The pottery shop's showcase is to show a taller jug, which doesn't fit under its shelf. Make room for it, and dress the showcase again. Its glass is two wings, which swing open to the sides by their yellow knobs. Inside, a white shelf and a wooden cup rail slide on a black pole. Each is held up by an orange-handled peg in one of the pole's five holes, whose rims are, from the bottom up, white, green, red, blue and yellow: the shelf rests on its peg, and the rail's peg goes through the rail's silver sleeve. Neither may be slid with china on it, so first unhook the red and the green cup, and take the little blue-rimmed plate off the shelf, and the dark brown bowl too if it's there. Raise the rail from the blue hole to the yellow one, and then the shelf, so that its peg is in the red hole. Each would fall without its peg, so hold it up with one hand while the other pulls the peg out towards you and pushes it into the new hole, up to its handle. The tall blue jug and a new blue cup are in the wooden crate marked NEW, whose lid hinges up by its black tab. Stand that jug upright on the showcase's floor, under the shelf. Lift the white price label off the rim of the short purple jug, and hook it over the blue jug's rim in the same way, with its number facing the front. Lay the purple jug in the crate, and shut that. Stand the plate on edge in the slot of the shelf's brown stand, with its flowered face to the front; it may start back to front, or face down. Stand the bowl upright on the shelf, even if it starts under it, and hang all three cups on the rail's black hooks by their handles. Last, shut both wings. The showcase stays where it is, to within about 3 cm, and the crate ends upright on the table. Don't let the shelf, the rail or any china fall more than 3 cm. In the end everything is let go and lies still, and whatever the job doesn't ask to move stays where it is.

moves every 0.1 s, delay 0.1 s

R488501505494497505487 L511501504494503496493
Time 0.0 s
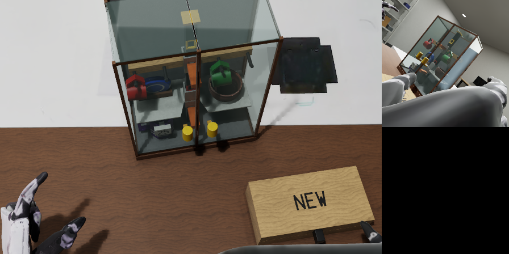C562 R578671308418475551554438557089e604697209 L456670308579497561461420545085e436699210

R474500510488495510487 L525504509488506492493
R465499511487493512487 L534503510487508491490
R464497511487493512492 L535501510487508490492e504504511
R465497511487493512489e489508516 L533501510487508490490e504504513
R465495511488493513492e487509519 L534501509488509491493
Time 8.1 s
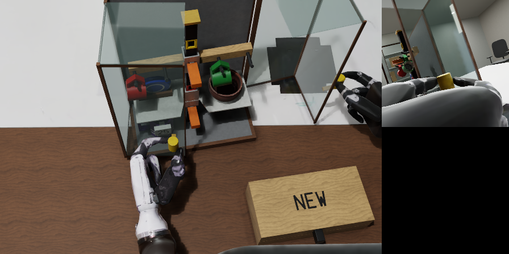C562 R572679373418463544532534588019e616672273 L496683339568480570427482566017e464707240

R503500505 L496497497
R502500502 L499498499
L500498499
L500498499
L499498499
L500498500
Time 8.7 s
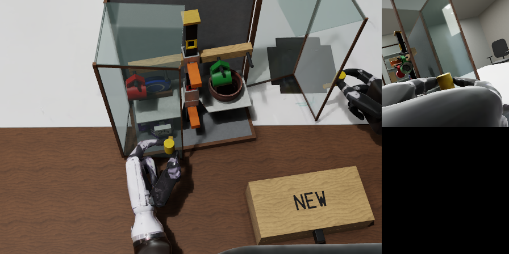C562 R573679374419463545532535588019e616672274 L495683338568480570427482566017e463707239

L500498500
hold
hold
hold
hold
R503500515498497503500 L486499494499505500500
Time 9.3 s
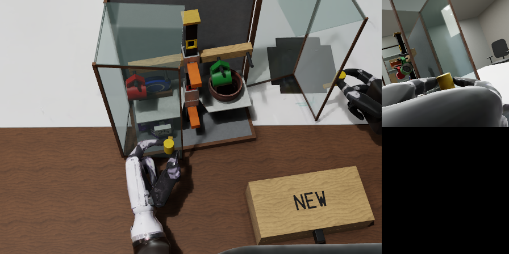C562 R573679374419462545532536588019e614671277 L495683338568480570427482566017e460706238

R505501530496495505500 L473499488498509500500
R507499537495497505500 L464498485498508501500
R504497531497498503500 L461499489498506501500
R502498524498499502490 L460500492498506501500
R501499520498499502490 L461500494498505501500
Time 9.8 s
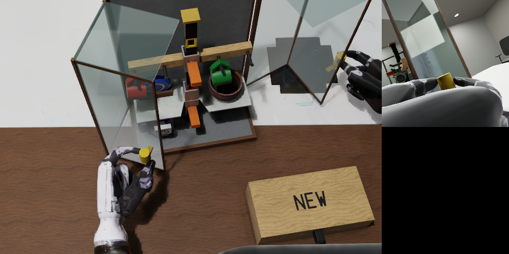C562 R575679387419458540521543588020e603665289 L482683333579481559439488578017e444703233

R500499512 L459501498497504502500
R500498507 L458501502497504501500e452478499
R498500502 L459501504497504501500e453476501
R499501501499500499519 L459502508498504503500
R500501500500500499519e502500499 L458502512499505503500
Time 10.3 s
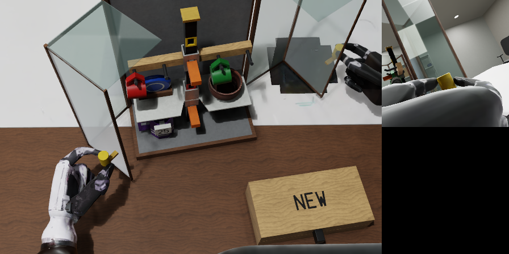C562 R574679390419457541520545587021e595660296 L466683332585482550448492585017e425695232

R499502499500500498510 L458502514499503503500
L458500520500502502500
Re499500501 L459500524500503502500
Re497499502 L462499525500503502500
R504497498e505501497 L464499528500503501500
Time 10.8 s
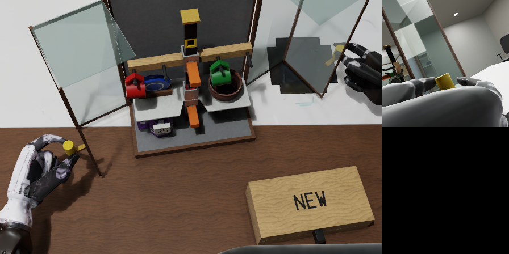C562 R574679390419459541521545587028e597661295 L449683339590484541457492590017e415687237

R507495496e513502493 L467499530500504501500
R510495495 L470499531500504501500
R513496495 L474499533500504501500
R512496494 L476498536501504501500
R511495495 L479497536501504501500
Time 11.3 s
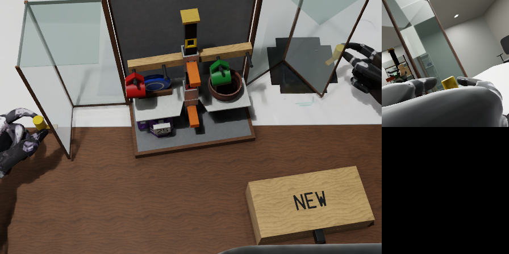C562 R578677388419458541520545587028e602662292 L436683352594485532467491594017e412681250

R508496497 L483497533500503500500
R505498499 L487497529500503499500
L492497520
L496497511
L499499504e506503503
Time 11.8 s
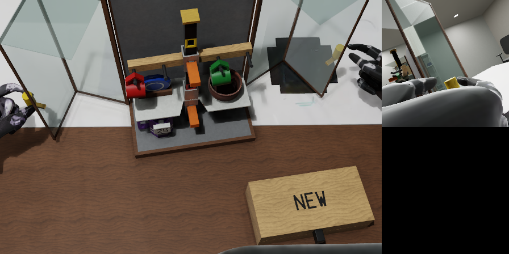C562 R580676387419458541521545587028e604662291 L431683362595486527472491596017e415676265

L499499502500499499522e505504502
L499498502500499498522
L500500501500499499510
L497505501
L497505500
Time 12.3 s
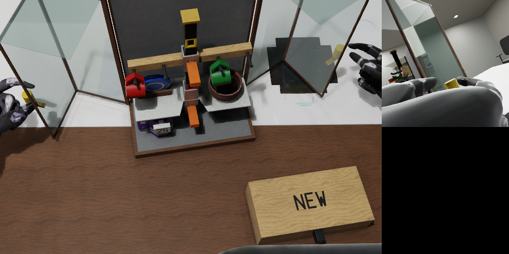C562 R580676387419458541521545587028e604662290 L432681362595484526473490596028e416677265

L498504500
L498502500
L499502500
hold
L494497498
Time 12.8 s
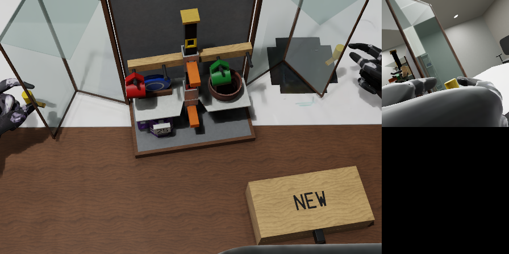C562 R580676387419458541521545587028e604662290 L432682362595484526472490595028e416677265

L490493497
L489492497
L491494498
L493494498
L494494498
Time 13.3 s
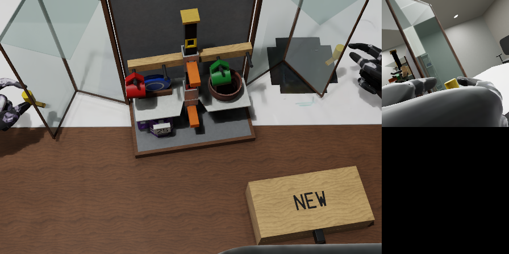C562 R580676387419458541521545587028e604662290 L429680361595484527472490595028e415676265

L492494498
L492494498
L492494498e500500500
L493494499e501501500
L496495500
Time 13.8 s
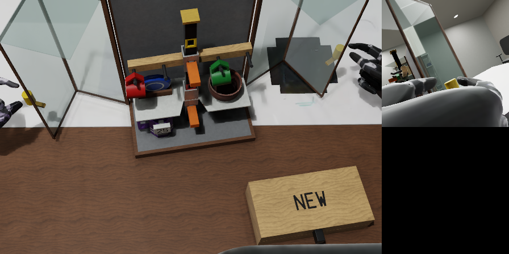C562 R580676387419458541521545587028e604662290 L425677361595484527471490595028e414675264

hold
hold
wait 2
L506498486502501496500
L512495472505502493500
L513498467505501492500
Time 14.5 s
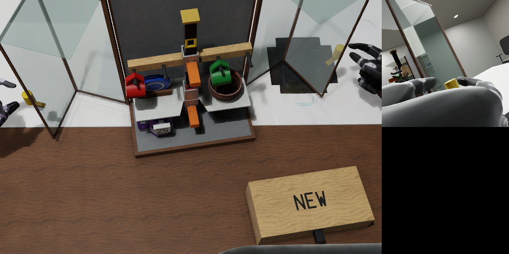C562 R580676387419458541521545587028e604662290 L427675356595479524473487595028e414678260

L516502468503501493507
L522501469503502494507
L523501471503502494505
L527500479502502495511e513518479
L532499485501502497511e515517486
